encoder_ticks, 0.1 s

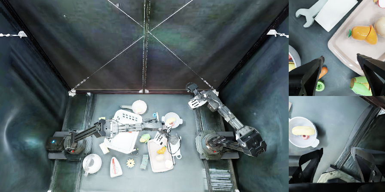R joints -63 -23 31 1 73 -2, 230 -336 202, 13 7 -99, 51 -86 1, 54. L joints 6 46 -40 -10 70 44, 35 -132 85, -15 -25 -96, -80 60 -4, 59. Camera -227 25 1247, 45 -2 -89, 0 -100 2
1335,1792,2397,2057,2875,2027,54,2122,2573,1589,1936,2846,2553,59

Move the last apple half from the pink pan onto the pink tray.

1335,1792,2397,2057,2875,2027,54,2214,2535,1619,1896,2877,2771,60
